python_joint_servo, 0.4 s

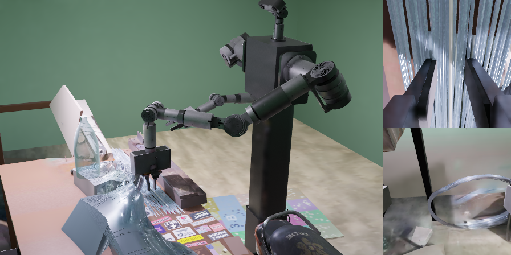R joints 60 -74 -77 -119 27 24 -6, 366 -415 41, 93 0 -37, -1 -100 -3, 80. L joints -144 -107 127 -41 -21 94 -135, 629 171 19, 0 0 -100, 99 14 0, 19. Camera 1031 1739 857, -32 -88 -34, -94 34 0
right.servo_j([1.053, -1.290, -1.347, -2.080, 0.476, 0.416, -0.101])
right.gripper.move(0.080)
left.servo_j([-2.513, -1.865, 2.220, -0.715, -0.363, 1.637, -2.359])
left.gripper.move(0.019)

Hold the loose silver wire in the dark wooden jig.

right.servo_j([1.068, -1.280, -1.348, -2.090, 0.477, 0.457, -0.106])
right.gripper.move(0.039)
left.servo_j([-2.513, -1.866, 2.220, -0.716, -0.361, 1.640, -2.362])
left.gripper.move(0.000)
